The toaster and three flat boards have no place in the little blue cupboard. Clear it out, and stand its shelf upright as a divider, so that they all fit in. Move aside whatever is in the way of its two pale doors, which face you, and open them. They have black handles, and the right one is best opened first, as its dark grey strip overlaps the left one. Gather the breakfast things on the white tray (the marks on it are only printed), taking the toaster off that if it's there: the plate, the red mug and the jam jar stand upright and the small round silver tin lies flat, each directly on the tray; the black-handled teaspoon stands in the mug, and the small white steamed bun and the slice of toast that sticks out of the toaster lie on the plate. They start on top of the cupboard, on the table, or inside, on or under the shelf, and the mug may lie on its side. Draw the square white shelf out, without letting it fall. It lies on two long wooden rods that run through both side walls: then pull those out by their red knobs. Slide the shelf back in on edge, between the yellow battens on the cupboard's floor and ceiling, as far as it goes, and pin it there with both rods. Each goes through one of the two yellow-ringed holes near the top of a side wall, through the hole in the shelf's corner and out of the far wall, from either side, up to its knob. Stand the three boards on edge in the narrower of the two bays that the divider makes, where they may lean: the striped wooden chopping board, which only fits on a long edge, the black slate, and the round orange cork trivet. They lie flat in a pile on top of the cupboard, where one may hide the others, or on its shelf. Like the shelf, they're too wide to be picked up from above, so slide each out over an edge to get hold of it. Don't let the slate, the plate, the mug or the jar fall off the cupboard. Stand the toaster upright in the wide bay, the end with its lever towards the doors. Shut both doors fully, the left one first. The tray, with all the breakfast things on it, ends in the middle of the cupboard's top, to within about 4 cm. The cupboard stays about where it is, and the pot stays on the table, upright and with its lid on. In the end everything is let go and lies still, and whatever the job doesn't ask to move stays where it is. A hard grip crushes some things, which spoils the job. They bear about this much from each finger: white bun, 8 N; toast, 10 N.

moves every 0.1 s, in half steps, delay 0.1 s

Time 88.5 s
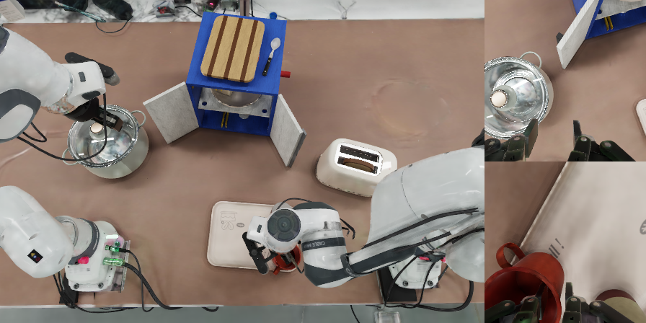C570 R531746270507600498453505588022e608596281 L417671340506598516592501460041e340610233

hold
hold
hold
hold
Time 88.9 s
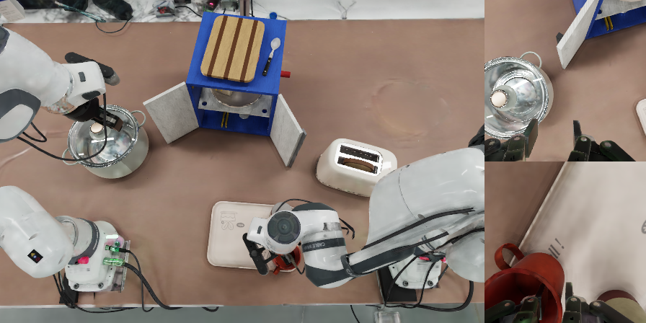C570 R531746269507600498453505588022e607596281 L417671340506598516592501460041e340610233

hold
hold
hold
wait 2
R498458500 L520462522486502506522
